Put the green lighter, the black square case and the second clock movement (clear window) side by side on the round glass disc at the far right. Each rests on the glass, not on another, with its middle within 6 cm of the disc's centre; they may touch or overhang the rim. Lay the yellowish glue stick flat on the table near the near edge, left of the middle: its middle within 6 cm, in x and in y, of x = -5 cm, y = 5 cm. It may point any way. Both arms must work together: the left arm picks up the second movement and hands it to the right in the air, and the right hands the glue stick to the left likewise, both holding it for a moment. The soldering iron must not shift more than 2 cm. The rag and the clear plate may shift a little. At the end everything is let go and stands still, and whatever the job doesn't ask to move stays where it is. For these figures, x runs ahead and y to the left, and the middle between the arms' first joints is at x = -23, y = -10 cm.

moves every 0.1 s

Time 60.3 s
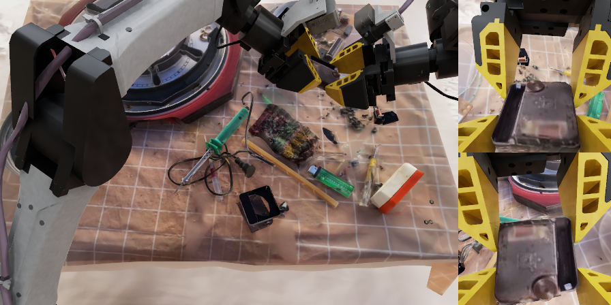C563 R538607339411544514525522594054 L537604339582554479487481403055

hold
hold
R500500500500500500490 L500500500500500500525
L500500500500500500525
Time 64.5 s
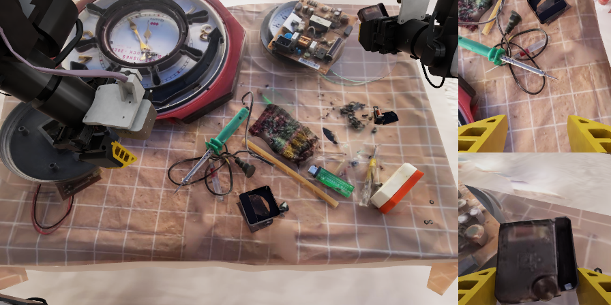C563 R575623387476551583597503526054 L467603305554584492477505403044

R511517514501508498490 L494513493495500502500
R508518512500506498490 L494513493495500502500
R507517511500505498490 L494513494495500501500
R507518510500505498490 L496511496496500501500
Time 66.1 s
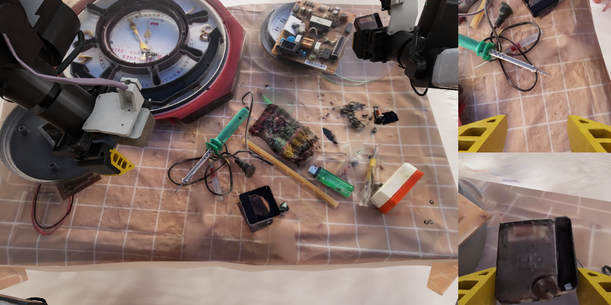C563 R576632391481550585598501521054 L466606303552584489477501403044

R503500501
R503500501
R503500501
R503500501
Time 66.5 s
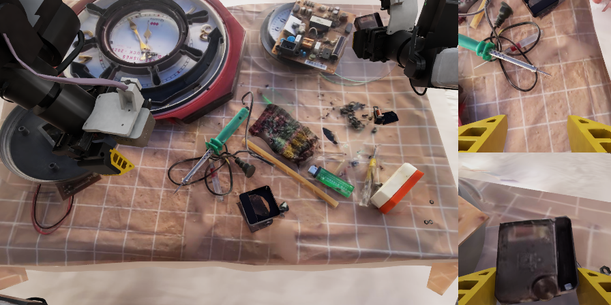C563 R576632391482550585598501520054 L466606303552584489477501403044

R502500501
hold
hold
hold
R500500500500500500515
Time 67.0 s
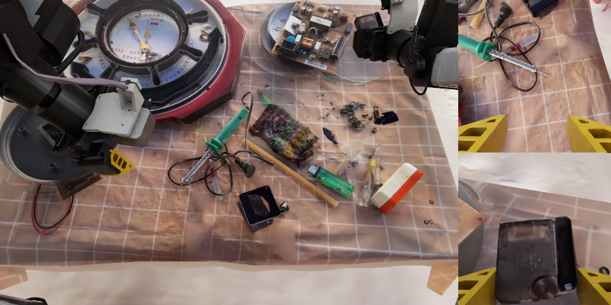C563 R577632391483550585598501519056 L466606303552584489477501403044

R500500500500499500515
R499500500500499500510
R499493501
R498491502
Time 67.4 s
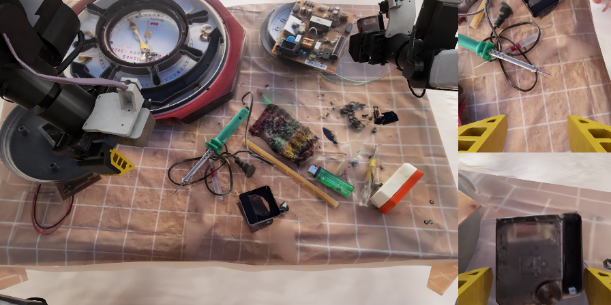C563 R577634391483552584598501519067 L466606303552584489477501403044

R499491502
R501488498
R504485495
R504482491
R505478487
R503471477
R500466470
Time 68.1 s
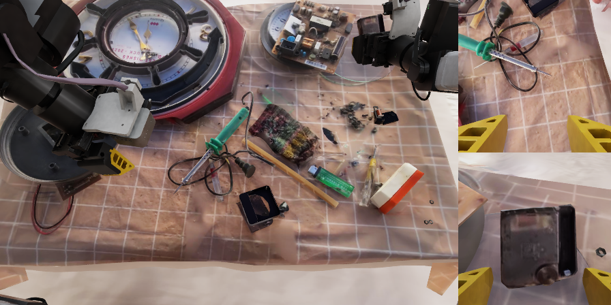C563 R577632386484553583598502518067 L466606303552584489477501403044

R491467465501499499500
R483470464500498499500
R478476462498498498500
R481484471
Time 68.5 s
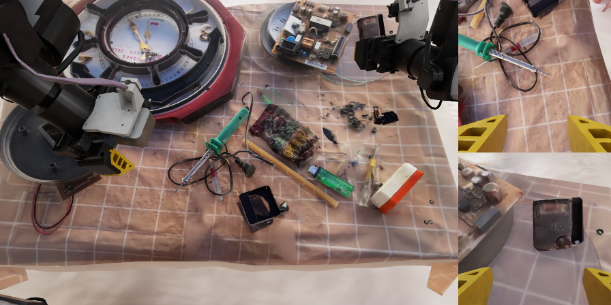C563 R573624376482554582598502520067 L466606303552584489477501403044

R480486471497499498500
R481488466495499498500
R478487460494499497500
R483485472497499498500
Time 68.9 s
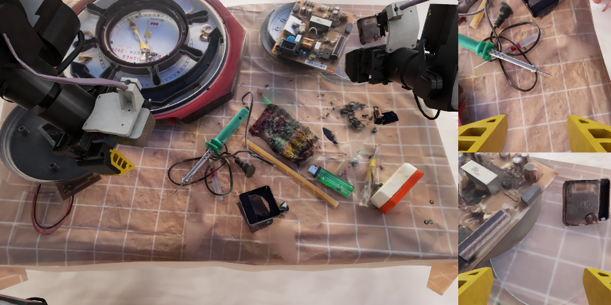C563 R566622366481560578597501523067 L466606303552584489477501403044

R484486472497500498500
R482491467495500498500
R477491460493500498500
R483490471497500498500
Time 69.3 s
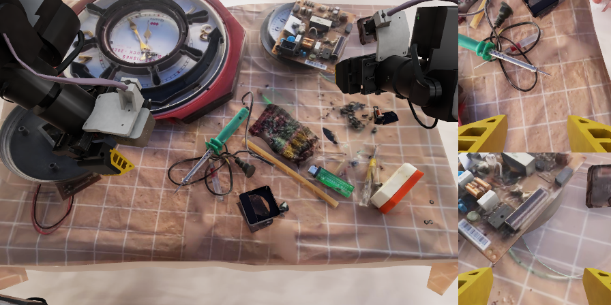C563 R559620357481565573597501525067 L466606303552584489477501403044

R485489472497501498500
R484494466495501498500
R478494459493501498500
R484493471496501499500
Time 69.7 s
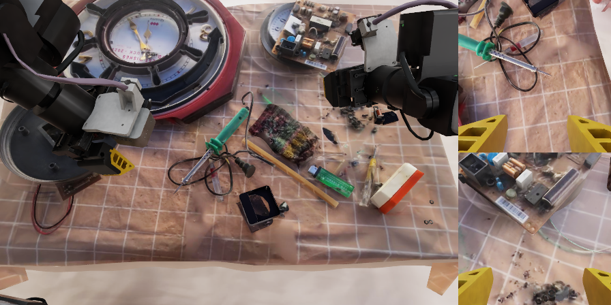C563 R553619349481570569597500526067 L466606303552584489477501403044

R485493472497501499507
R484496467495502498507
R478497459493501498500
R485495471496501499500
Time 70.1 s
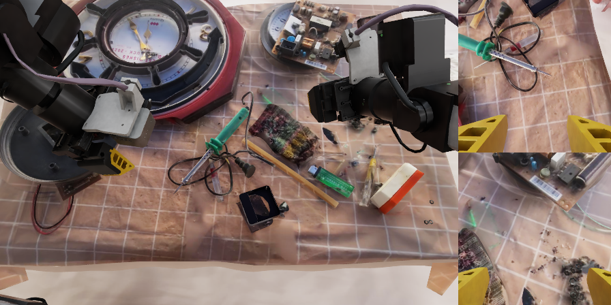C563 R544616339481575563596500528073 L466606303552584489477501403044

R487496472496502499500
R485499467494502498500
R479498461493501498500
R486497472497502499500
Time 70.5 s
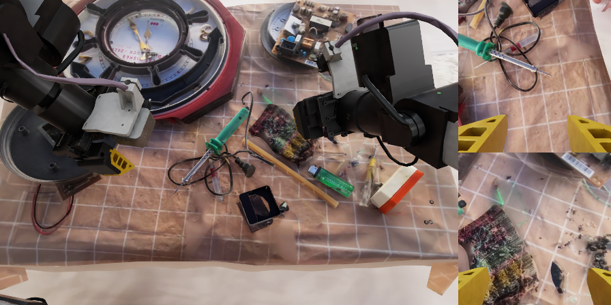C563 R537615330482580557595500530073 L466606303552584489477501403044

R488498472497503499506
R486501467494503498506
R480501461493501498500
R487499473496502499500
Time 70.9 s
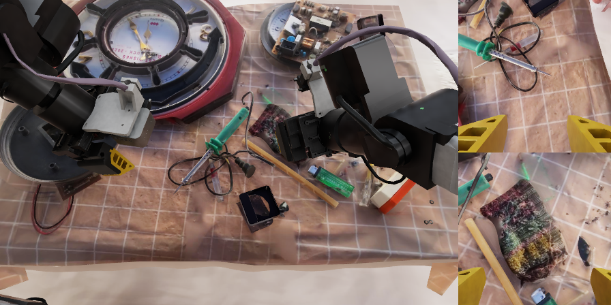C563 R530616320483585550595500532078 L466606303552584489477501403044

R487497475497503500500
R485498471496503499500
R478497466495502499500
R485494478498503500500
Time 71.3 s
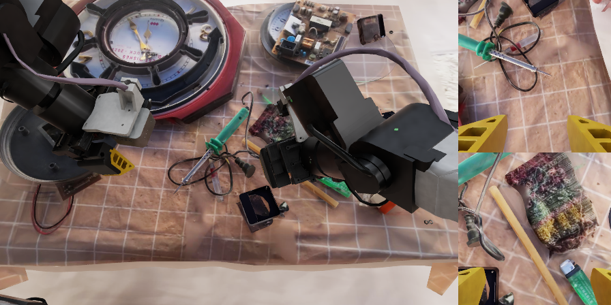C563 R524618309486589542594499533079 L466606303552584489477501403044

R484493482499503501500
R481493480499503501500
R477496475497502500500
R482497481498503501500
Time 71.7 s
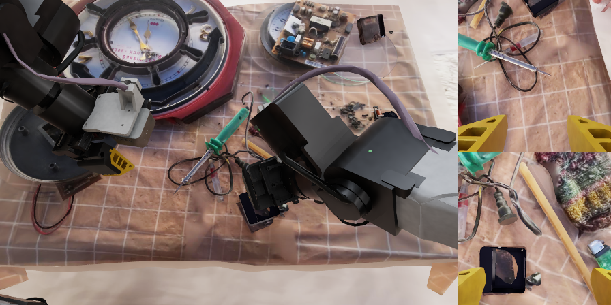C563 R517618301486591538594500534079 L466606303552584489477501403044

R486503488499504501500
R490509490499503500500
R492512491498502499500
R493511493
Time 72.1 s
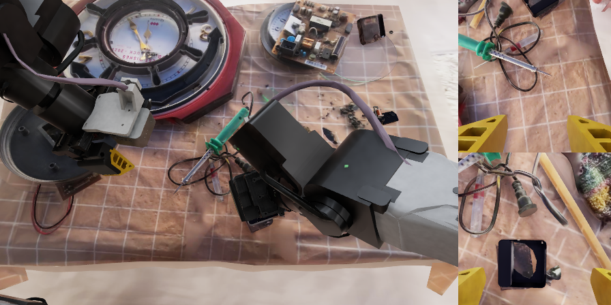C563 R513620297486592536594501534079 L466606303552584489477501403044

R495510494499502499500
R496509494
R498509494
R498509495499501498500
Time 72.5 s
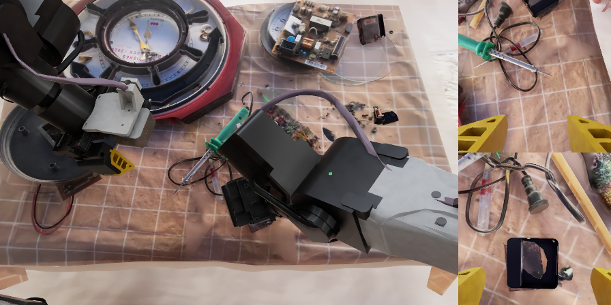C563 R511622295486592535594502533079 L466606303552584489477501403044

R499511494
R500511494
R501507496
R502505498
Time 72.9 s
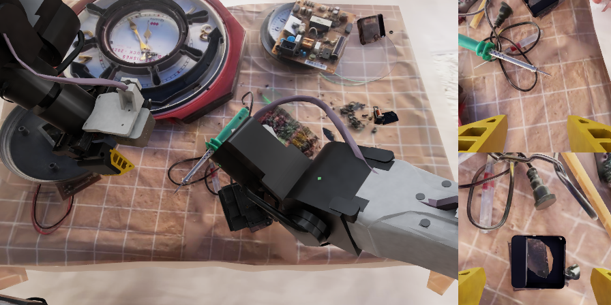C563 R510624294486593534594502533079 L466606303552584489477501403044

R503505498
R504505498
R504505498
R504505498
R504505498
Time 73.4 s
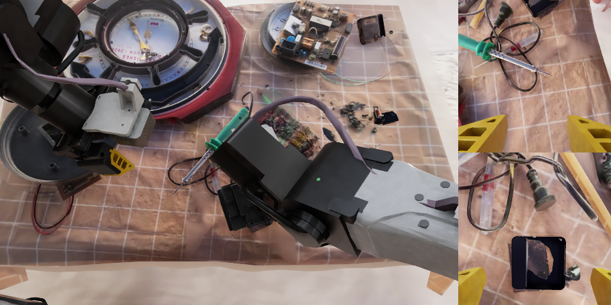C563 R510624294487593535594501533079 L466606303552584489477501403044

R504505497
R503504498
R502502499
hold
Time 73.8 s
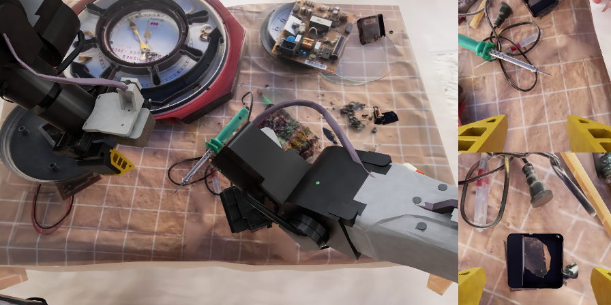C563 R510625294488593535595500532079 L466606303552584489477501403044

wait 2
R499509501499500500500
R499517503498501500500
R500521502
R500518501
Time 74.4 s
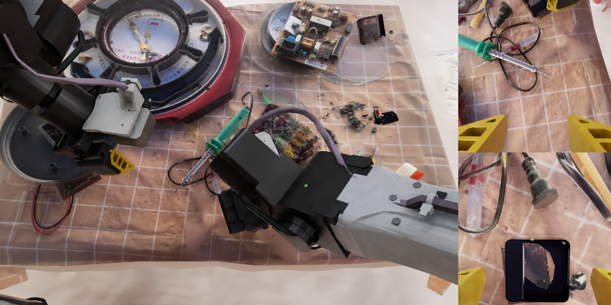C563 R510630294488593534595500532079 L466606303552584489477501403044

R500514501
R500512502
R501511501
R501510501
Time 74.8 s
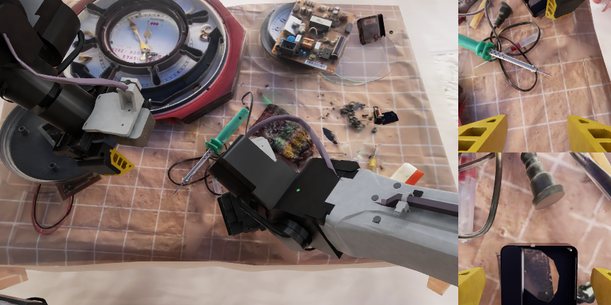C563 R509634295488593534595500532079 L466606303552584489477501403044

R501506501
R501503501
hold
hold
hold
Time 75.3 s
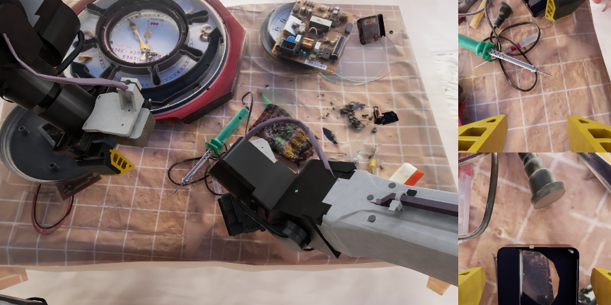C563 R510635295489593534595500532079 L466606303552584489477501403044

hold
R500501500498499501495
R499500500499499501495
R499500500499499500494
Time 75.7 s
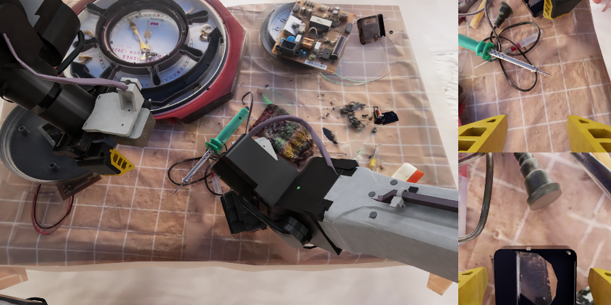C563 R510635295488594533595501531074 L466606303552584489477501403044

R499500499500499500494
R499499500500499500494
R500499500500499500494
R499499500500499500494
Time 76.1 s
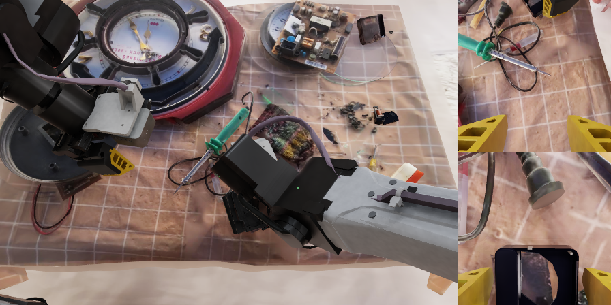C563 R510635295488594532595501532065 L466606303552584489477501403044

R500499500500500500494
R500499500500500500494
R500499501500500500494
R500499501500500500494
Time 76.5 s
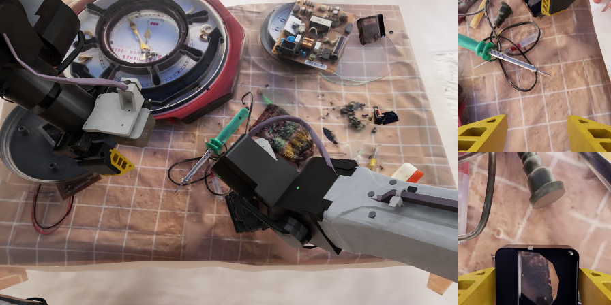C563 R510635295488594532595501533057 L466606303552584489477501403044

R500499501500500500494
R500499501500500500494
R500499501500500500495
R500499501500500500495
R500495501500501500507
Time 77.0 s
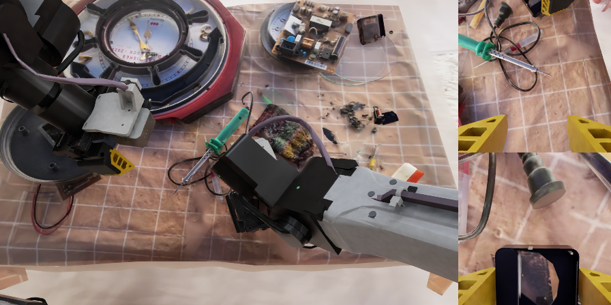C563 R510635295488594532595501533056 L466606303552584489477501403044

R500491501
R498484501
R496478501502502502500
R497465503504506503500
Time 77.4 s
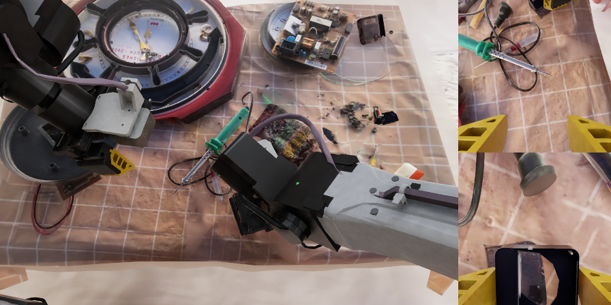C563 R512635293492595529595498533056 L466606303552584489477501403044

R498453504506509505500
R506445516508511506500
R515445525509512505500
R512460523508509504500
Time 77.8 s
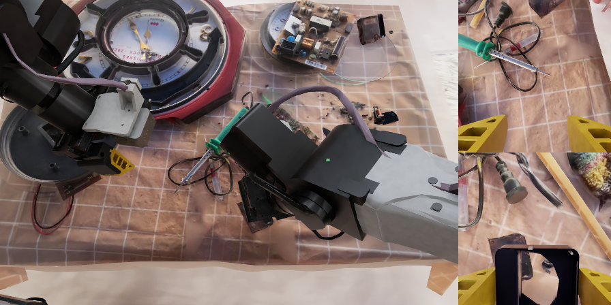C563 R515622295493595530597499525056 L466606303552584489477501403044

R505475516507506503500
R499486508505502502500
R499488506504502502500
R498488506504502502500
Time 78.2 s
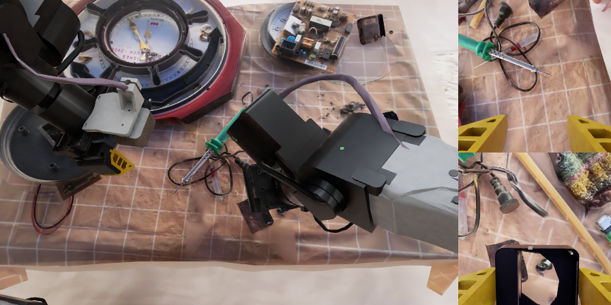C563 R517619297494594532598499521056 L466606303552584489477501403044

R498488506504502502500
R498489505504502502500
R499491504503501502500
R499495502
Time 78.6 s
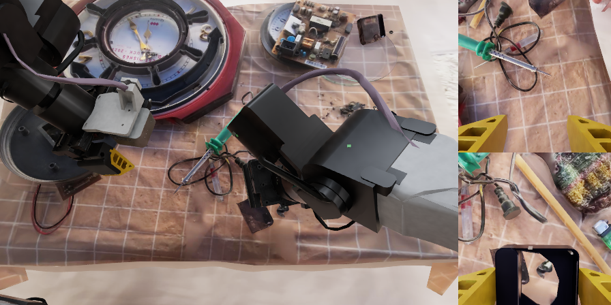C563 R517616299492593535598500520056 L466606303552584489477501403044

R499498501
hold
hold
R509501512
R518502524
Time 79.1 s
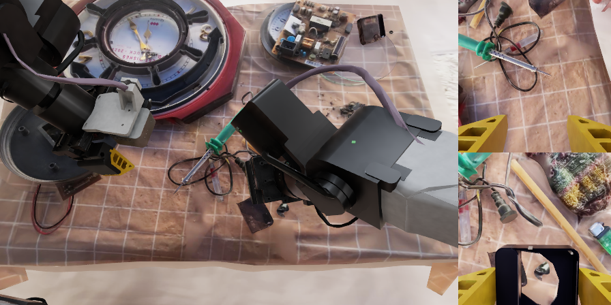C563 R519616301493593537598500517056 L466606303552584489477501403044

R515502520
R513504519499496500500
R513505522498494500500
R519507529498494500500
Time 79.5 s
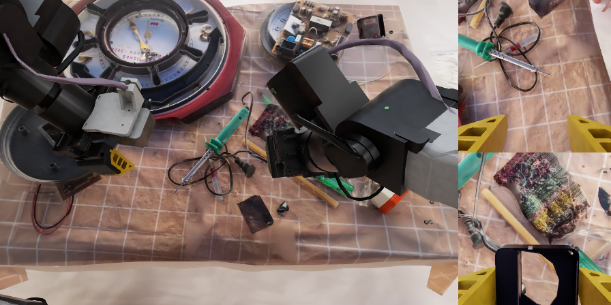C563 R526615310494592539599501514056 L466606303552584489477501403044

R520510531497493499500
R520512529496492499500
R519512529496491499500
R518511530497491500500
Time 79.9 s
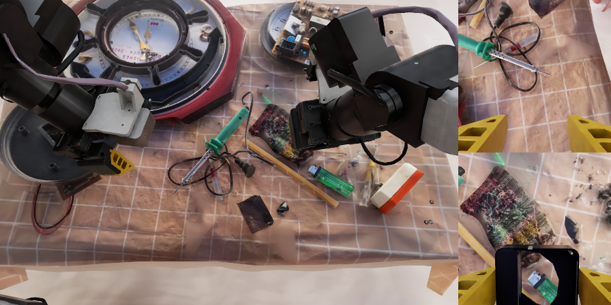C563 R536615322495592539599499515056 L466606303552584489477501403044

R518511531497491500500
R518512530497491501500
R518512531497492501500
R517513531497492501500
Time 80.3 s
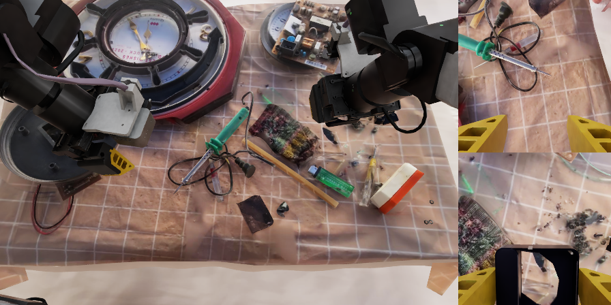C563 R544615332495592539599498516056 L466606303552584489477501403044

R517513531497492501500
R518514530496492501500
R518515531496492502500
R518516530496492502500
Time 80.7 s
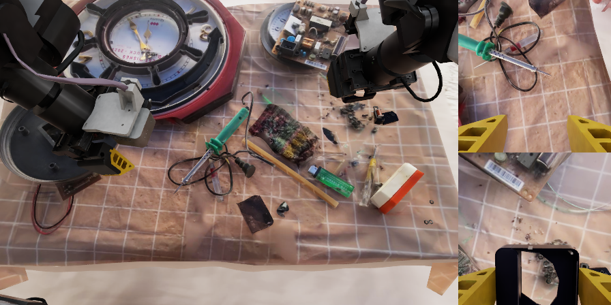C563 R555616345495592540598498517056 L466606303552584489477501403044

R518517529496492502500
R517517528496492502500
R517517529496493502500
R518518529496493502500
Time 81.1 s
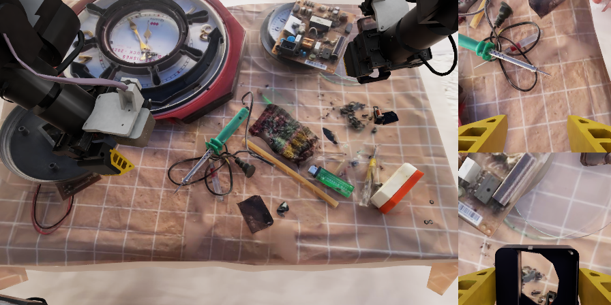C563 R562617355495592539598497519056 L466606303552584489477501403044

R518520530497493502500
R518521530497493502500
R518523529496493503500
R518524529496493503500
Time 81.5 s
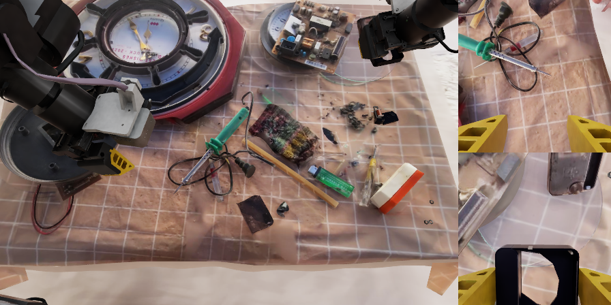C563 R573618368495592539598497521056 L466606303552584489477501403044

R517525529497493503500
R514528526497494503500
R509531521497494503500
R505532516496494503500
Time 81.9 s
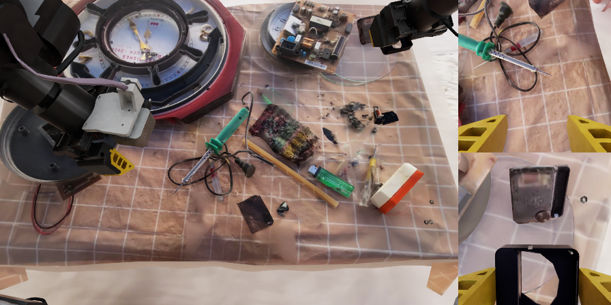C563 R580621376495592540598496522056 L466606303552584489477501403044

R501529509496495504500
R497530504496495504500
R495530500496496504500
R493530499497496504500
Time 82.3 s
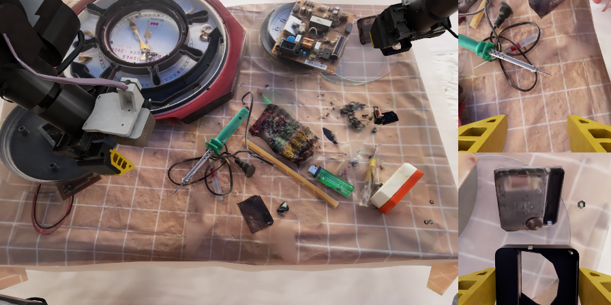C563 R582625380494592539597496523056 L466606303552584489477501403044

R493531499497496504500
R493532495495496504500
R492536491493496504500
R493539491493496504500
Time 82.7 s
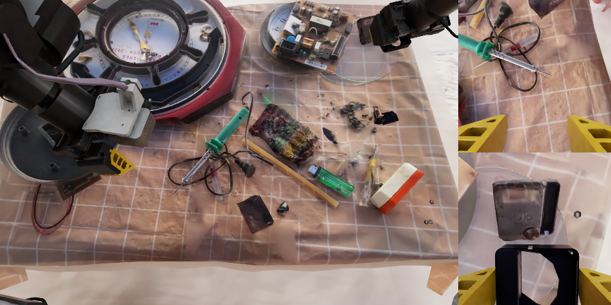C563 R582625381494591542597495523056 L466606303552584489477501403044

R493542490493496504500
R493541490492497504500
R493538489492497504500
R493534490493497504500
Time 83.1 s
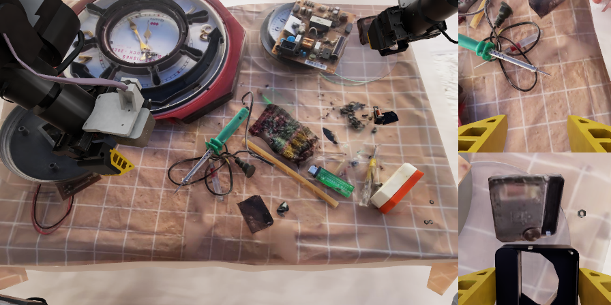C563 R582627381494591541597496524056 L466606303552584489477501403044

R493532490493497504500
R493532490493497504500
R493531490493497504500
R494527491494497503500
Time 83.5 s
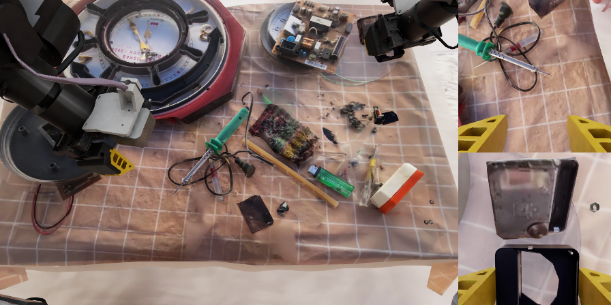C563 R581632380492592538597498525056 L466606303552584489477501403044

R496517494496498502500
R498505499
hold
hold
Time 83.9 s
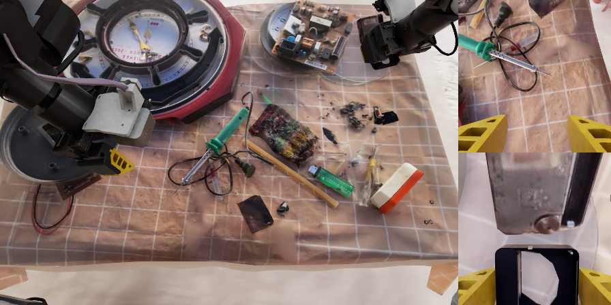C563 R580635378490593535597500526056 L466606303552584489477501403044

hold
hold
R500500501500500500515
R500500501501500500515
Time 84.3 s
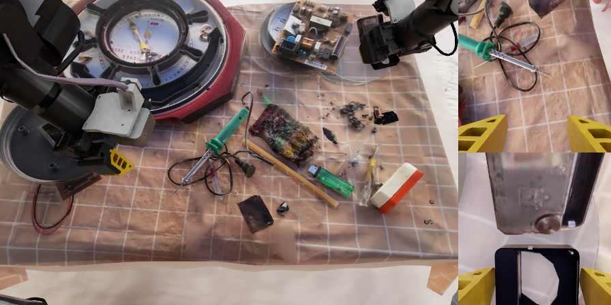C563 R580635378490593535596501526062 L466606303552584489477501403044

R500499501501500500509
R500497501
R500497500
R500497500
R500493500
R500488501
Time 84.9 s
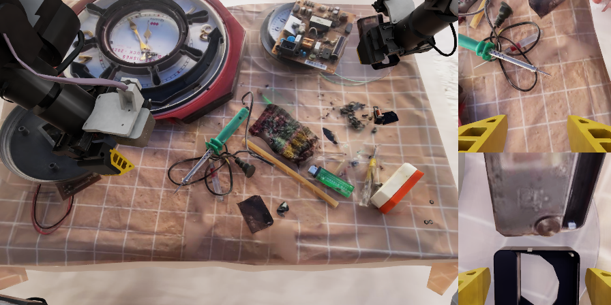C563 R580636378490593535596501526070 L466606303552584489477501403044

R500481502
R501474505
R496464500503500499500
R490460490
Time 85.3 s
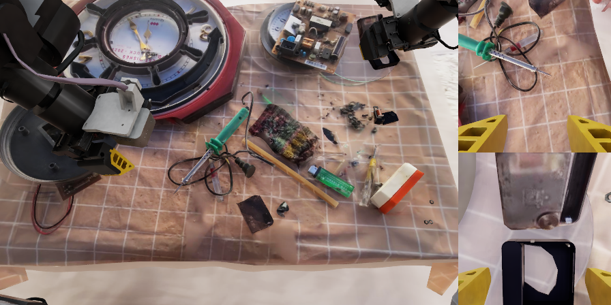C563 R580632377490594533596502526070 L466606303552584489477501403044

R485463476502496499500
R482460467503493499500
R478461465504490498500
R482469477504492498500
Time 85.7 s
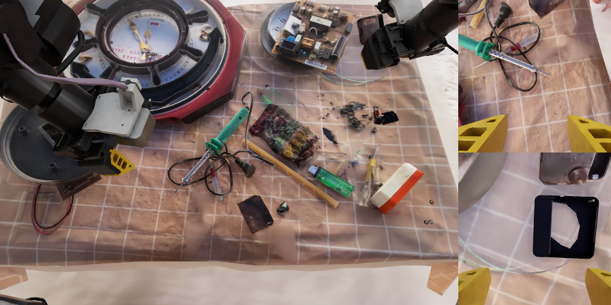C563 R577627367489595530595502530070 L466606303552584489477501403044

R481476475503490498500
R481481470503489499500
R479481461502487498500
R482477475504489499500
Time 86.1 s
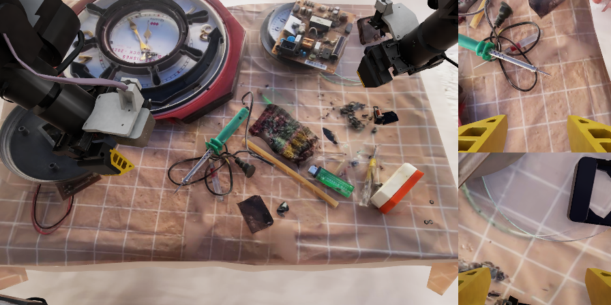C563 R571625356487595527592501540070 L466606303552584489477501403044

R482477476504489499486
R481482470503488499485
R479485461501486498492
R482483474503489499500
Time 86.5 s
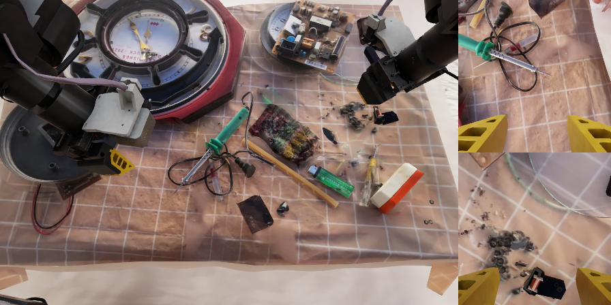C563 R567624345485596524587501550057 L466606303552584489477501403044

R483483475504489499487
R482486469503488499487
R479488460501487498494
R482487473503489499500
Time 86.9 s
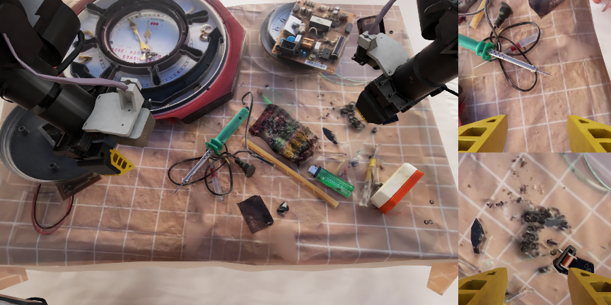C563 R562623335483596521581501559044 L466606303552584489477501403044

R483488473503489499489
R483492468502489499489
R480493460501487499494
R484491473502490499500
